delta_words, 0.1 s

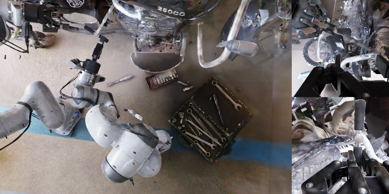R -200 1034 418, 40 -28 88, 13 -93 -35, 19. L -334 936 471, 90 43 6, -7 0 100, 68. Camera 1447, 0 99 14, 100 0 0

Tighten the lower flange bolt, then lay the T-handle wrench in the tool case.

R right 5 down 1 away 1 tipaway 7 ccw 4 tipleft 12 close 19 L tipaway 0 open 1
